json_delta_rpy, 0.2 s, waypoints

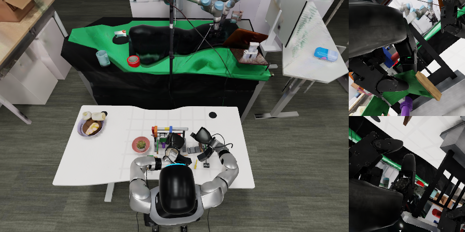R 391 -163 115, 53 7 -85, 37 88 30, 16, tips -8 75 126, 1 101 124, -44 50 62. L 346 -10 138, 39 32 -86, -69 73 -4, 5, tips -13 -82 123, -10 -95 122, -52 -47 58. Camera -146 11 1138, 57 -3 -82, -7 -100 -1

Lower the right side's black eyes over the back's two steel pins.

{"right": {"position": {"x": -0.2, "y": 0.0, "z": 0.0}, "rotation": {"roll": -0.1, "pitch": -0.1, "yaw": 0.0}, "grip": 0.22, "index": {"index_x": 0.1, "index_y": -0.4, "index_z": -0.1}}, "left": {"position": {"x": -2.0, "y": -2.7, "z": 4.0}, "rotation": {"roll": -1.5, "pitch": 0.1, "yaw": -3.5}, "grip": 0.00, "thumb": {"thumb_x": 0.0, "thumb_y": -0.3, "thumb_z": -0.2}, "index": {"index_x": -0.1, "index_y": -0.3, "index_z": 0.1}}}
